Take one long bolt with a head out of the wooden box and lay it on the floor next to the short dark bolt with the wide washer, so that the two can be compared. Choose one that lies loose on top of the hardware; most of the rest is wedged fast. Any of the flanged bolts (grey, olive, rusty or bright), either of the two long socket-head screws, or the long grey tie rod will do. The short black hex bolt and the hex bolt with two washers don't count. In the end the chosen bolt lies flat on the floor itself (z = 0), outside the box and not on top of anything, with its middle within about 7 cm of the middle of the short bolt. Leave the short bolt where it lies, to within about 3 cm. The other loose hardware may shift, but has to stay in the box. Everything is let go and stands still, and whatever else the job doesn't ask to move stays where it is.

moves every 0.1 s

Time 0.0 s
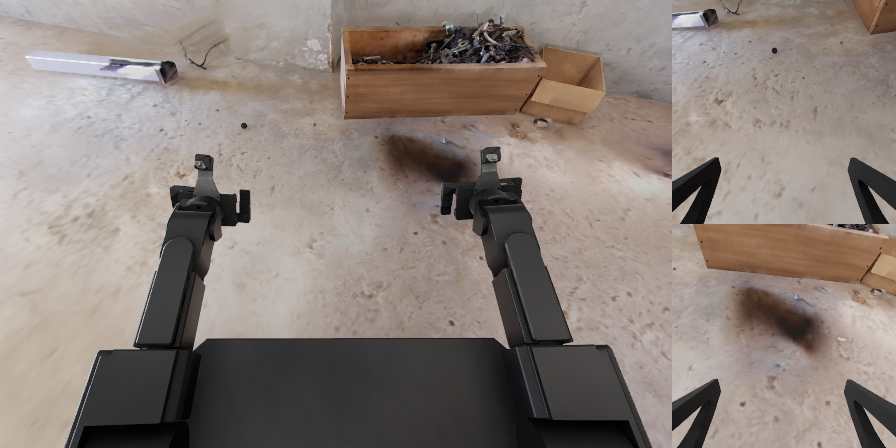C560 R572630350509553584599485499099e579606232 L437634347490557582599514502099e433606230

B505499504
B509497508
B514496510
B518494512
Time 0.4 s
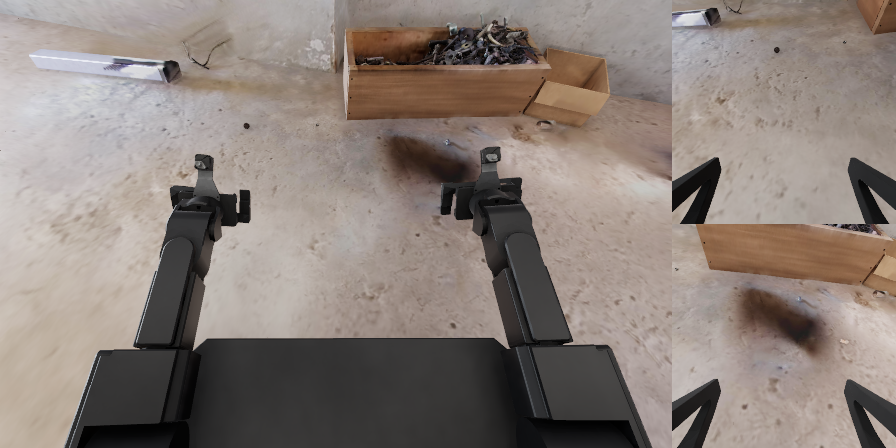C560 R572630350509553584599485499099e579606232 L437634347490557582599514502099e433606230

B520494513
B521493513
B521493513
B521493513
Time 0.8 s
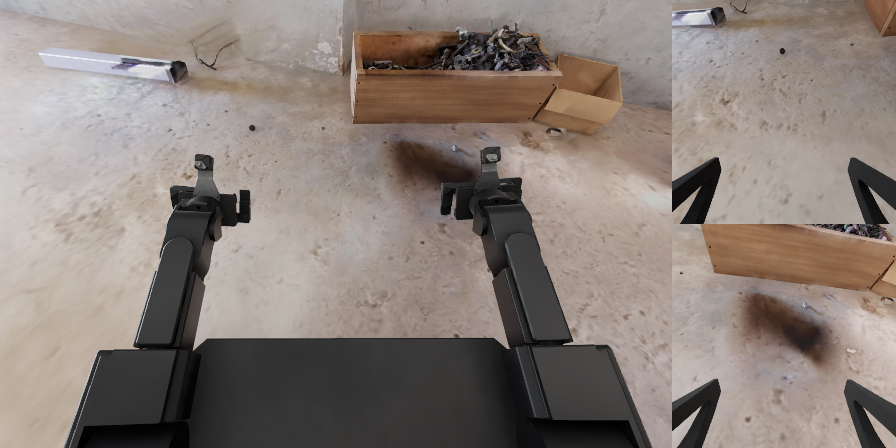C560 R572630350509553584599485499099e579606232 L437634347490557582599514502099e433606230

B520493513
B520493513
B520493513
B520493513
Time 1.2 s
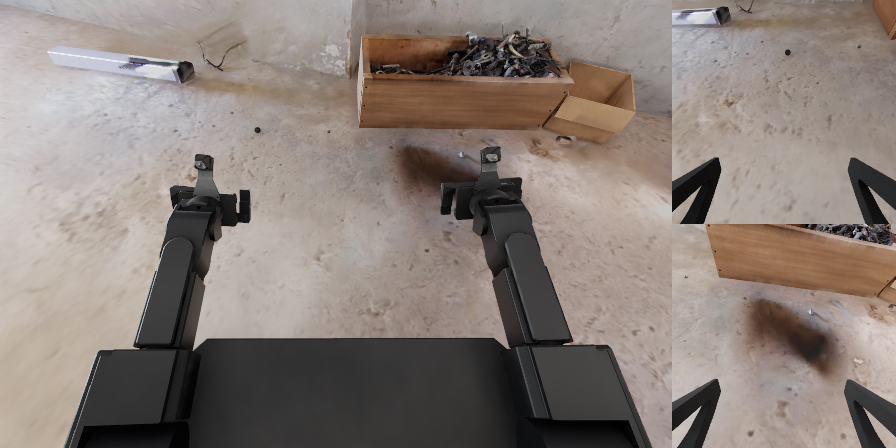C560 R572629350509553584599485499099e579606232 L437634347490557582599514502099e433606230

B520493513
B520493513
B520493513
B520493513
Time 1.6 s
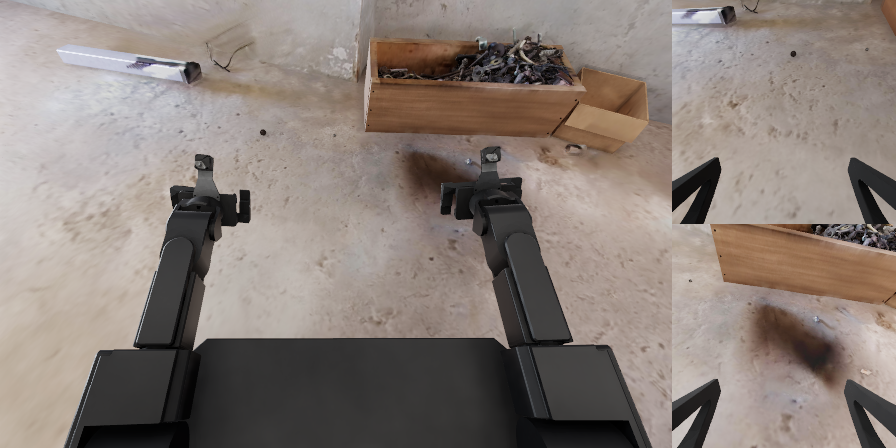C560 R572629350509553584599485499099e579606232 L437634347490557582599514502099e433606230

B520493513
B520493513
B520493513
B520493513
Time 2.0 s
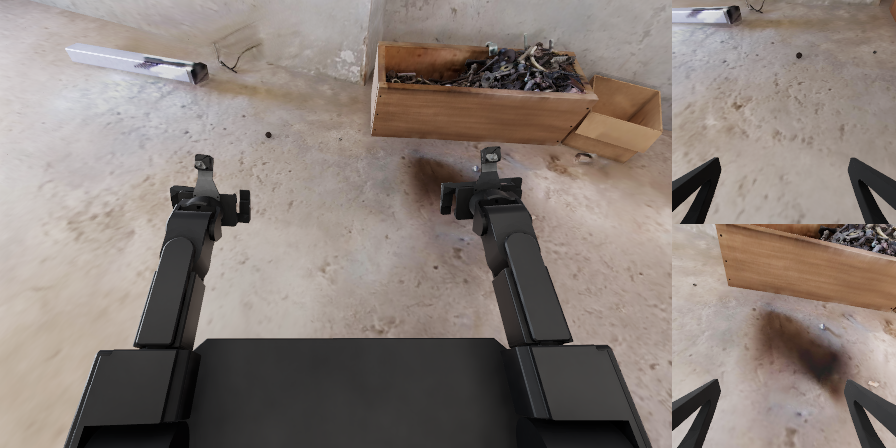C560 R572629350509553584599485499099e579606232 L437634347490557582599514502099e433606230

B521493513
B521493513
B521493513
B520493513
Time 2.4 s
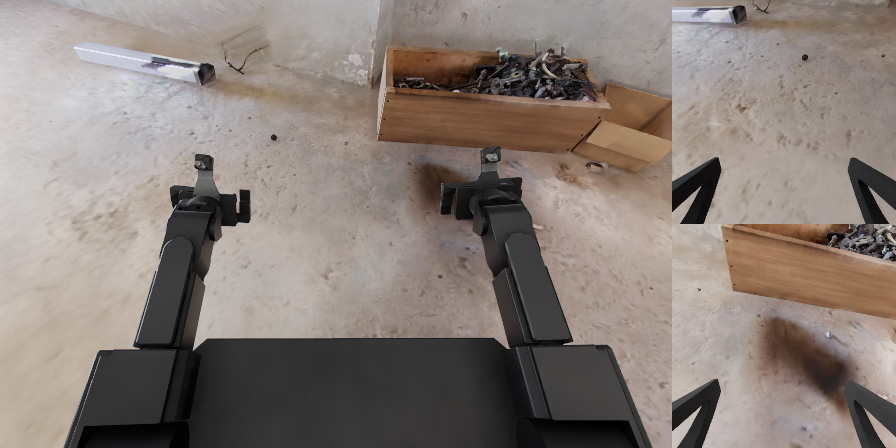C560 R572629350509553584599485499099e579606232 L437634347490557582599514502099e433606230

B520493513
B520493513
B520493513
B520493513
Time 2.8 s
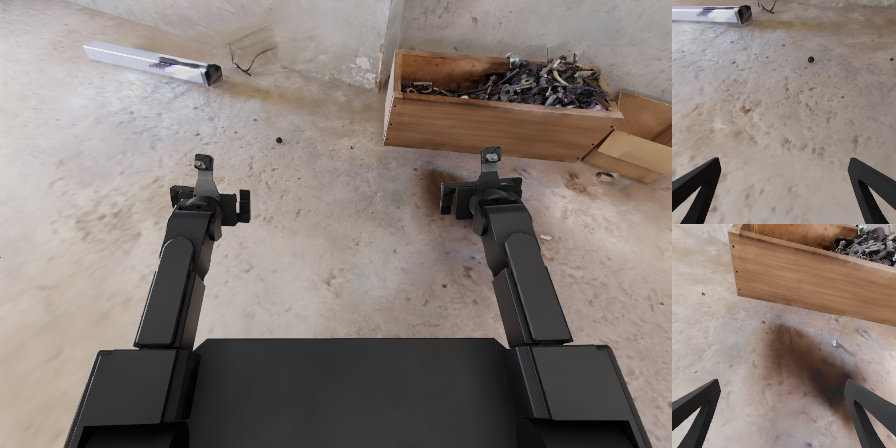C560 R572629350509553584599485499099e579606232 L437634347490557582599514502099e433606230

B520493513
B520493513
B520493513
B520493513
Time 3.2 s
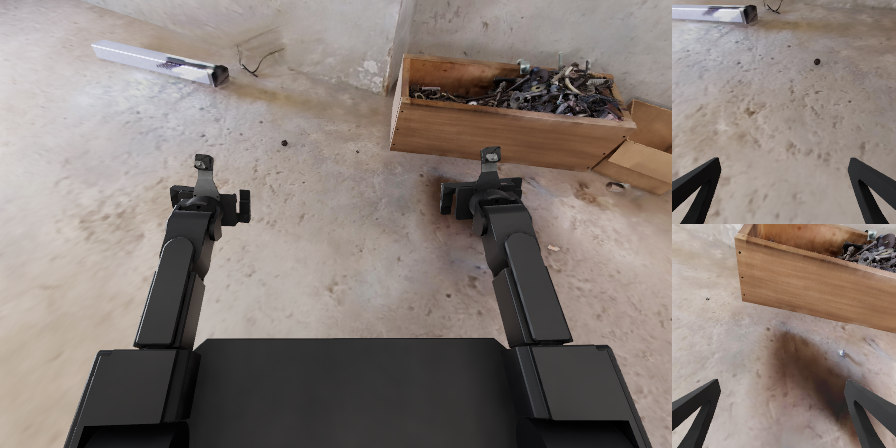C560 R572629350509553584599485499099e579606232 L437634347490557582599514502099e433606230

B520493513
B520493513
B520493512
B520493512
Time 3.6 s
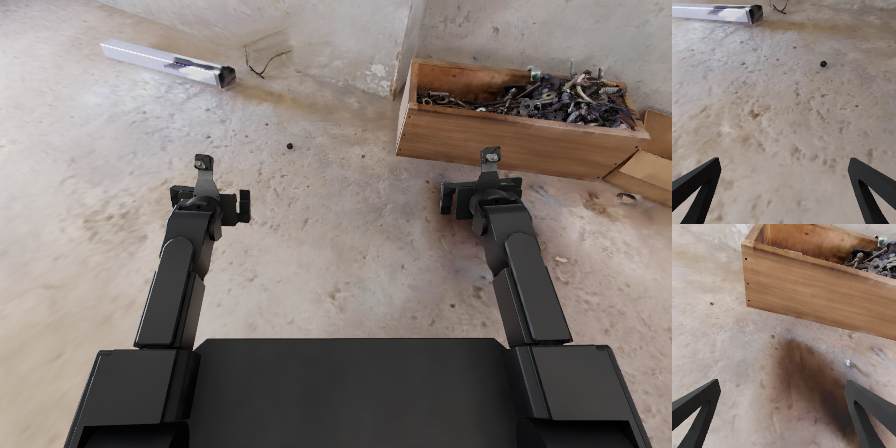C560 R572629350509553584599485499099e579606232 L437634347490557582599514502099e433606230

B520493513
B520492513
B520492513
B520492513
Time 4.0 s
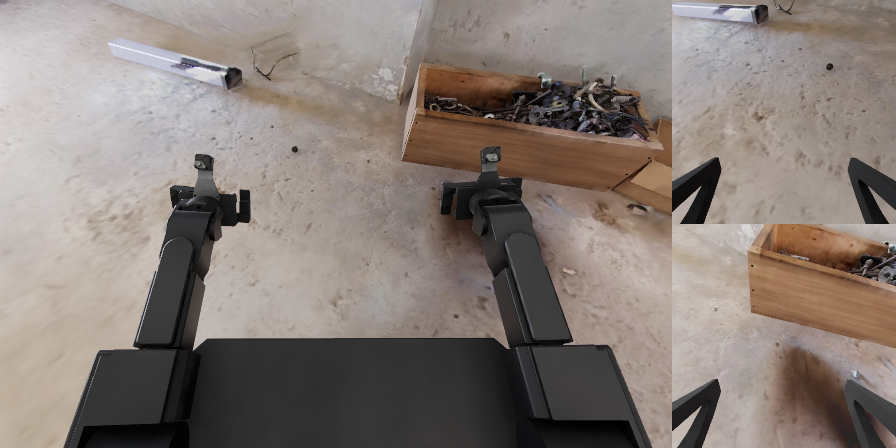C560 R572629350509553584599485499099e579606232 L437634347490557582599514502099e433606230

B520493513
B520493513
B520493513
B520493513
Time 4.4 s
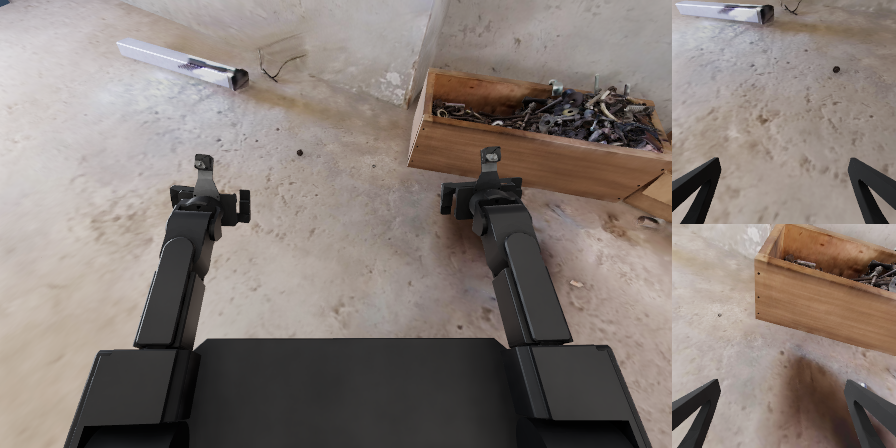C560 R572629350509553584599485499099e579606232 L437634347490557582599514502099e433606230

B520493513
B520493513
B520493513
B520493513
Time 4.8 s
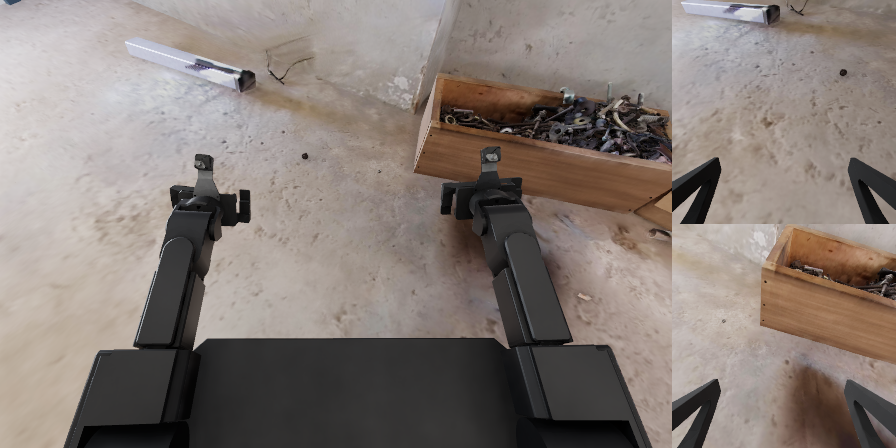C560 R572629350509553584599485499099e579606232 L437634347490557582599514502099e433606230

B520492513
B520492513
B520492513
B520493513
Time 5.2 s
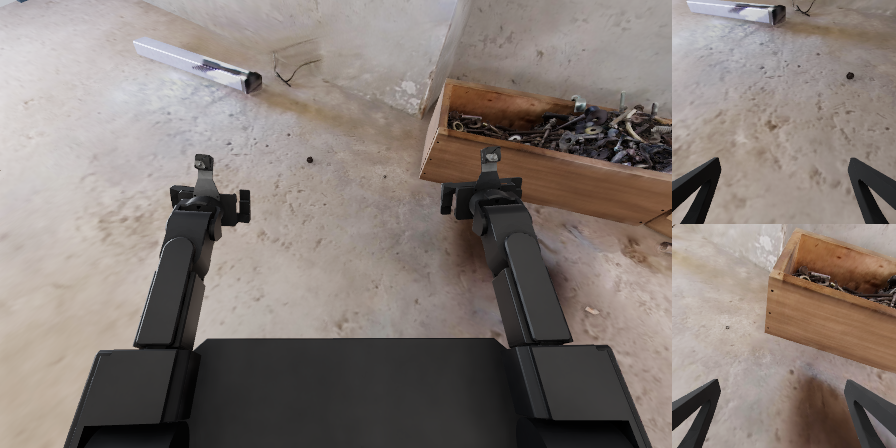C560 R572629350509553584599485499099e579606232 L437634347490557582599514502099e433606230

B520493513
B520493513
B520493513
B520493513
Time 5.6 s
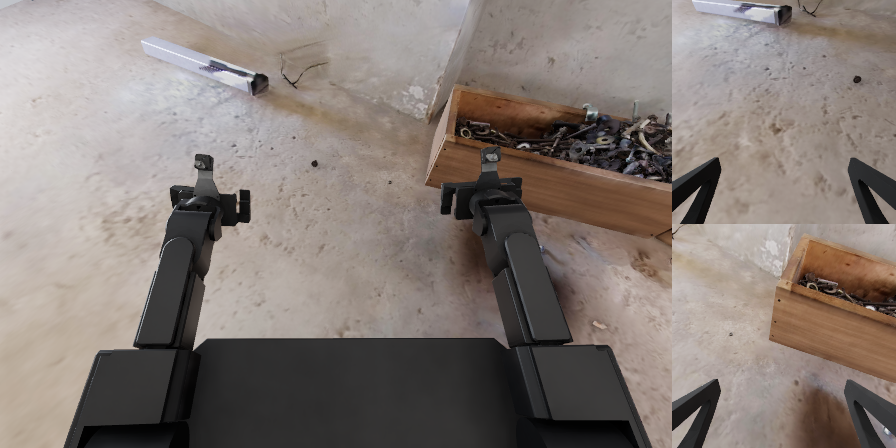C560 R572629350509553584599485499099e579606232 L437634347490557582599514502099e433606230

B520493513
B520494513
B520494513
B520494513
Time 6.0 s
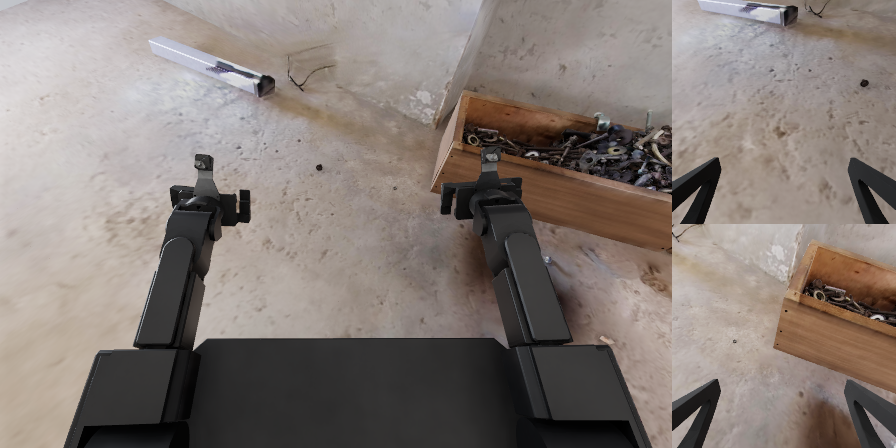C560 R572629350509553584599485499099e579606232 L437634347490557582599514502099e433606230

B520494512
B520495512
B521495513
B521495513
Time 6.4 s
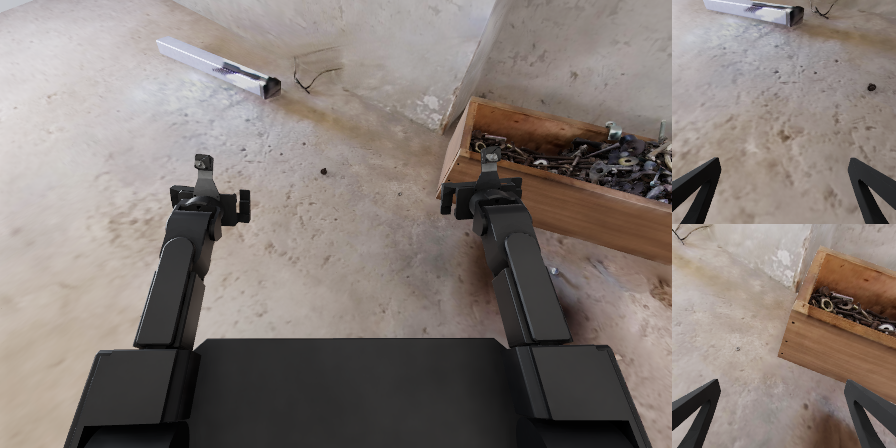C560 R572629350509553584599485499099e579606232 L437634347490557582599514502099e433606230

B521495513
B521494513
B521494513
B520494513
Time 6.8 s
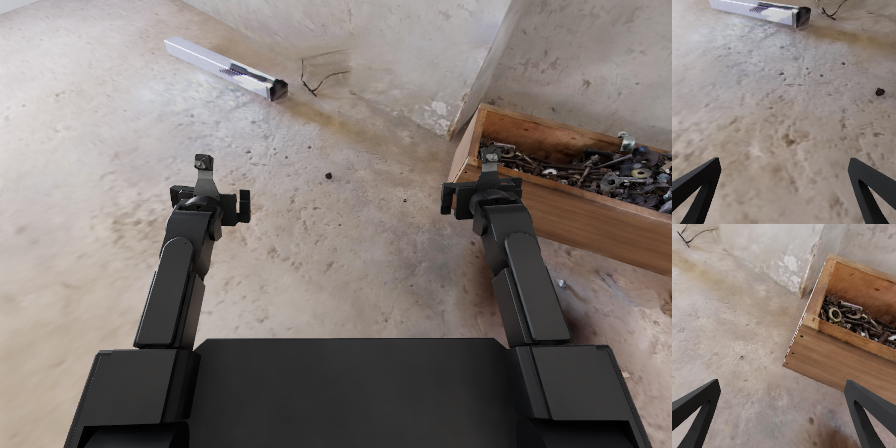C560 R572629350509553584599485499099e579606232 L437634347490557582599514502099e433606230

B520495513
B520495513
B521495513
B521495513
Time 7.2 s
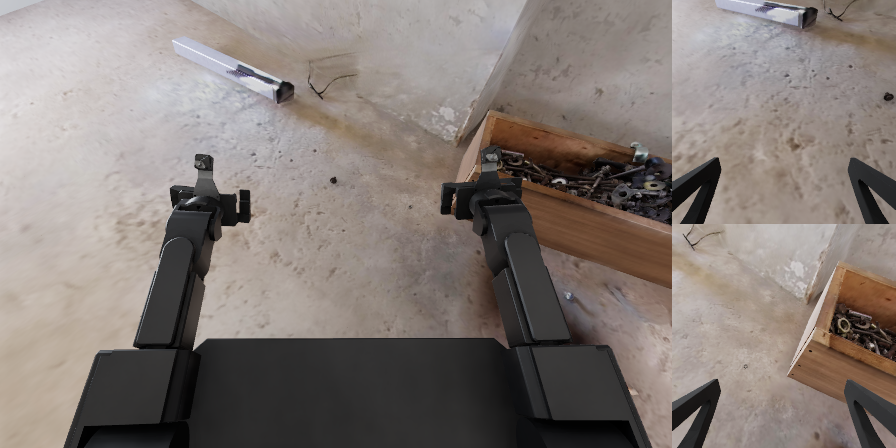C560 R572629350509553584599485499099e579606232 L437634347490557582599514502099e433606230

B521495513
B521494513
B521494513
B521494513
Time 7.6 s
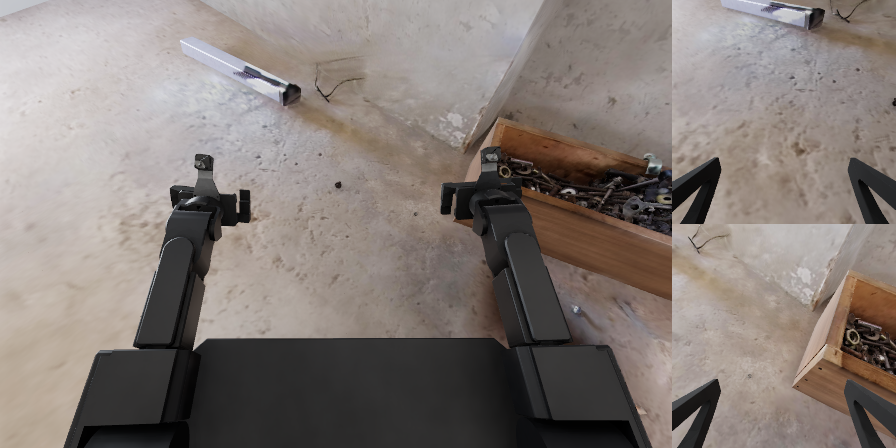C560 R572629350509553584599485499099e579606232 L437634347490557582599514502099e433606230

B521494513
B521495513
B520495513
B520495513
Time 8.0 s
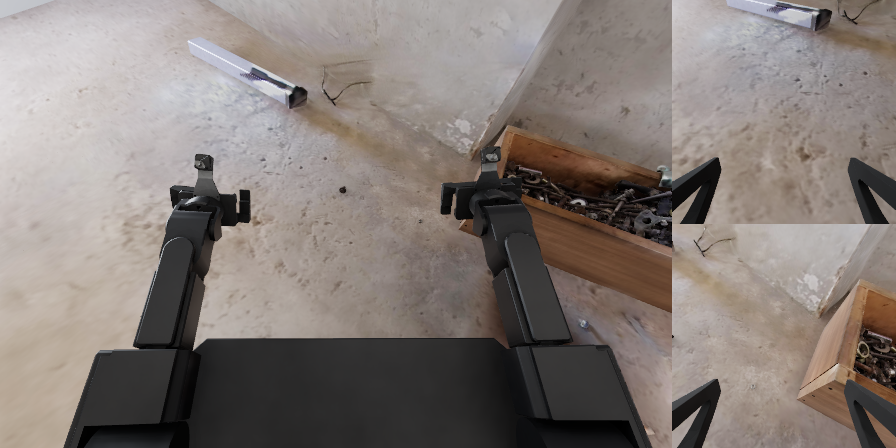C560 R572629350509553584599485499099e579606232 L437634347490557582599514502099e433606230

B520495513
B520494513
B521494513
B521494513
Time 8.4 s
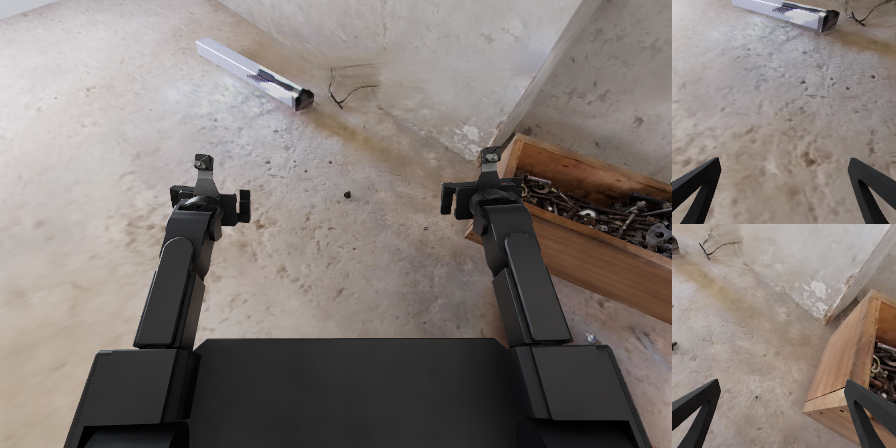C560 R572629350509553584599485499099e579606232 L437634347490557582599514502099e433606230

B521494513
B521495513
B521495513
B521495513
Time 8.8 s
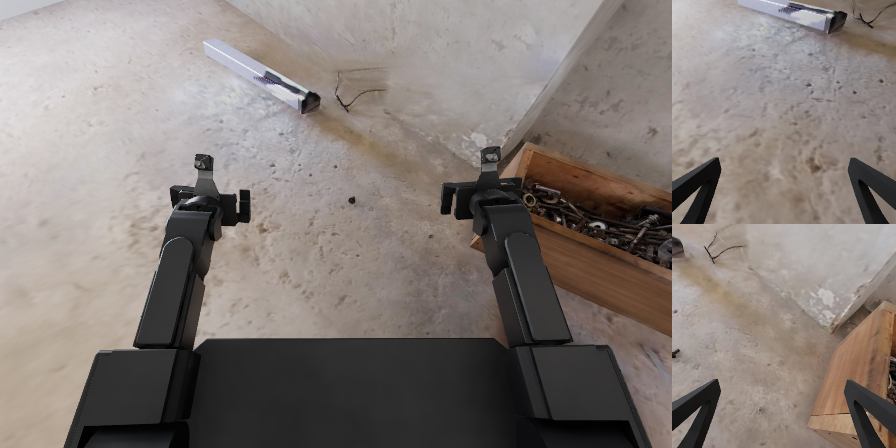C560 R572629350509553584599485499099e579606232 L437634347490557582599514502099e433606230

B521494513
B520494513
B520494513
B520494513
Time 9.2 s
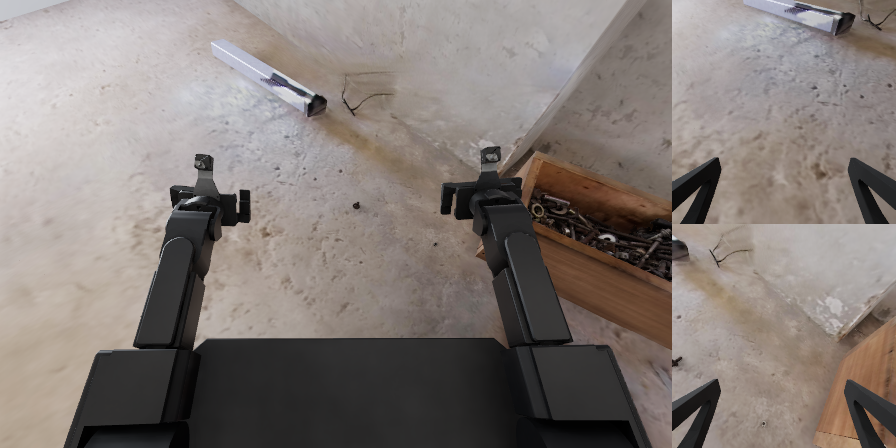C560 R572629350509553584599485499099e579606232 L437634347490557582599514502099e433606230

B520494513
B521494513
B521494513
B521494513
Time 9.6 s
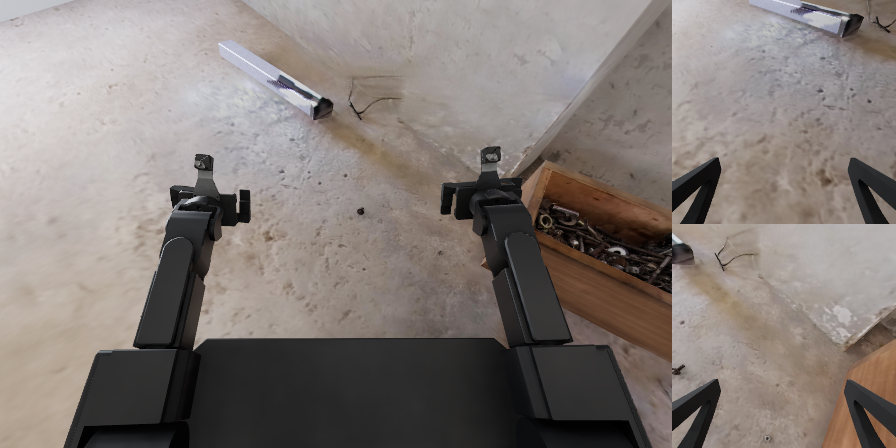C560 R572629350509553584599485499099e579606232 L437634347490557582599514502099e433606230

B521495513
B521495512
B521495512
B521494513
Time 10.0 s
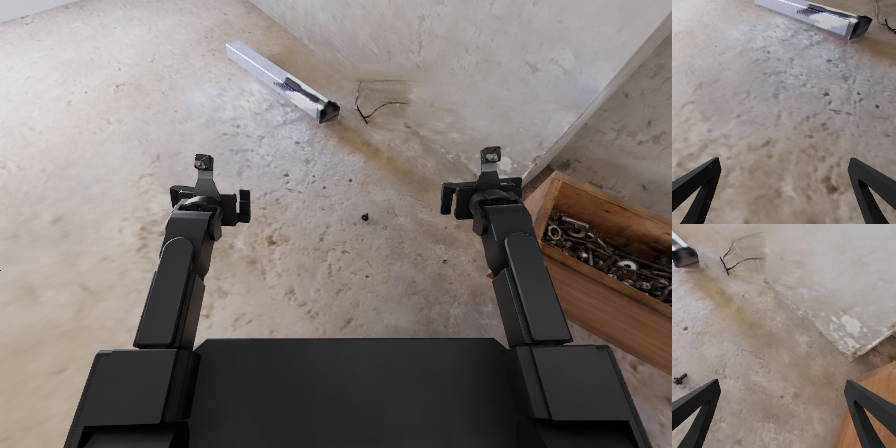C560 R572629350509553584599485499099e579606232 L437634347490557582599514502099e433606230

B521494513
B520494513
B520494513
B520494513
